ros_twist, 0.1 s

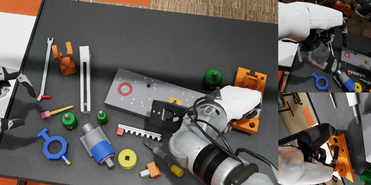R 376 -202 45, -8 -37 -93, 95 -30 3, 28, tips 11 81 183, 0 125 182, -11 82 116, -28 85 117, -46 87 119. L 279 189 216, -2 -76 -65, -95 22 -23, 41, tips 6 -72 186, -4 -132 182, -16 -84 118, -33 -83 117, -51 -87 118. Camera 93 -33 765, 40 6 -91, 14 -99 0

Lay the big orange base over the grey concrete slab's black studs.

right_twist: {linear: {x: 0.003, y: 0.006, z: -0.003}, angular: {x: -0.02, y: 0.03, z: 0.01}}
right_gripper: {position: 0.000}
right_thumb: {thumb_x: 0.000, thumb_y: 0.000, thumb_z: 0.000}
right_index: {index_x: 0.000, index_y: 0.000, index_z: 0.000}
right_middle: {middle_x: 0.000, middle_y: 0.000, middle_z: 0.000}
right_ring: {ring_x: 0.000, ring_y: 0.000, ring_z: 0.000}
right_little: {little_x: 0.000, little_y: 0.000, little_z: 0.000}
left_twist: {linear: {x: 0.000, y: 0.000, z: 0.000}, angular: {x: 0.00, y: 0.00, z: 0.00}}
left_gripper: {position: 0.039}
left_thumb: {thumb_x: 0.000, thumb_y: 0.000, thumb_z: 0.000}
left_index: {index_x: 0.000, index_y: 0.000, index_z: 0.000}
left_middle: {middle_x: 0.000, middle_y: 0.000, middle_z: 0.000}
left_ring: {ring_x: 0.000, ring_y: 0.000, ring_z: 0.000}
left_little: {little_x: 0.000, little_y: 0.000, little_z: 0.000}
